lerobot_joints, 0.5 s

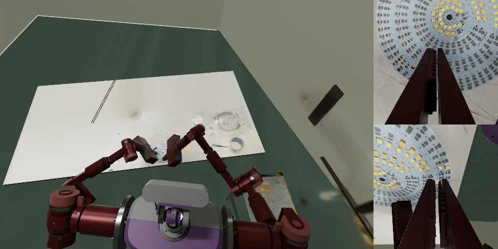R joints 147 -97 -132 -68 58 94 132, 416 123 30, -9 50 -86, -98 -18 0, 2. L joints 55 67 -40 -111 -40 88 -10, 450 189 18, 28 -33 -90, -77 -64 0, 0. Camera -92 -26 1171, 56 3 -83, 10 -99 3
{"right_j1.pos": 146.8, "right_j2.pos": -97.2, "right_j3.pos": -132.3, "right_j4.pos": -67.6, "right_j5.pos": 58.2, "right_j6.pos": 94.4, "right_j7.pos": 132.2, "right_grip.pos": 2, "left_j1.pos": 54.6, "left_j2.pos": 67.3, "left_j3.pos": -39.9, "left_j4.pos": -111.5, "left_j5.pos": -40.2, "left_j6.pos": 87.9, "left_j7.pos": -9.7, "left_grip.pos": 0}

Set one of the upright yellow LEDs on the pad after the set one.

{"right_j1.pos": 146.9, "right_j2.pos": -97.0, "right_j3.pos": -132.7, "right_j4.pos": -67.0, "right_j5.pos": 58.7, "right_j6.pos": 94.3, "right_j7.pos": 131.7, "right_grip.pos": 0, "left_j1.pos": 54.4, "left_j2.pos": 67.4, "left_j3.pos": -39.8, "left_j4.pos": -111.1, "left_j5.pos": -40.5, "left_j6.pos": 88.5, "left_j7.pos": -9.7, "left_grip.pos": 0}
